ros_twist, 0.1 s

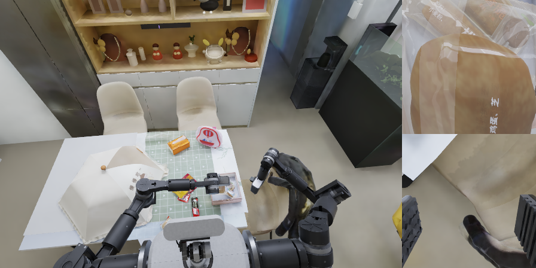R 406 -373 169, -1 -1 -100, 73 -68 0, 55. L 471 -157 127, 25 -23 -94, -12 -97 20, 76. Camera -103 -16 1342, 64 -4 -77, -9 -100 -2

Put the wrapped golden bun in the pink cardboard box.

right_twist: {linear: {x: 0.000, y: 0.000, z: 0.000}, angular: {x: 0.00, y: 0.00, z: 0.00}}
right_gripper: {position: 0.056}
left_twist: {linear: {x: 0.009, y: -0.003, z: -0.050}, angular: {x: 0.00, y: 0.00, z: 0.00}}
left_gripper: {position: 0.074}
